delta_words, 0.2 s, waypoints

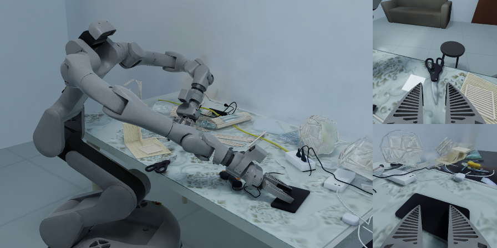R 360 767 1378, 86 49 -13, -15 0 -99, 63. L -45 704 1745, -37 68 -63, -86 1 51, 55. Camera 792, 0 34 94, 100 0 0

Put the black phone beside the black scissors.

R left 8 down 7 near 4 cw 1 tipleft 1 close 1 L right 0 open 1
